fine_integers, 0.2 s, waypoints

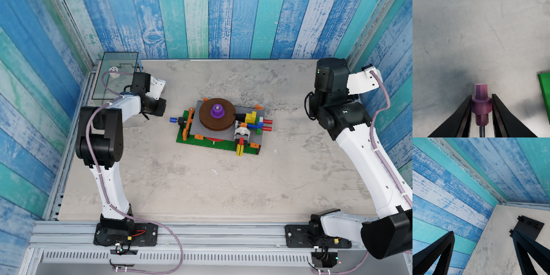R 365 -333 358, 78 -57 -26, -57 -47 -68, 68. L 480 238 40, 52 -21 -83, -31 -95 4, 22. Camera -177 29 949, 49 2 -87, 2 -100 -2
36482,-33312,35792,-18453,15726,-18502,6808,47989,23814,4020,28516,-4307,8589,2158

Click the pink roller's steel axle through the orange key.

36492,-33275,35790,-18464,15767,-18444,6828,47273,19280,11171,28849,-3580,8293,0
